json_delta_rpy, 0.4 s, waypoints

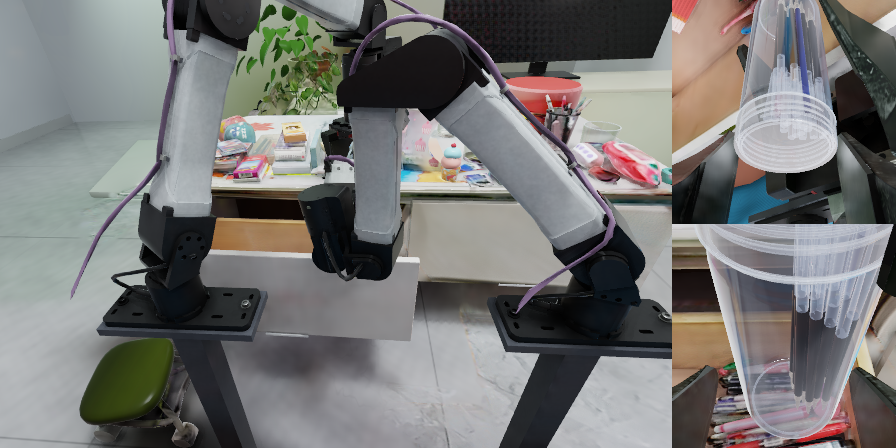R 272 51 456, 100 -7 -5, -7 -100 1, 72. L 276 48 554, -1 -1 -100, -68 -73 2, 55. Camera -320 11 819, 84 9 -54, 8 -100 -4

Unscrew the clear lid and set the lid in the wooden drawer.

{"right": {"position": {"x": 5.0, "y": 0.6, "z": 1.1}, "grip": 0.71}, "left": {"position": {"x": 4.0, "y": -0.1, "z": 3.0}, "rotation": {"roll": 0.4, "pitch": 0.3, "yaw": 4.5}, "grip": 0.49}}
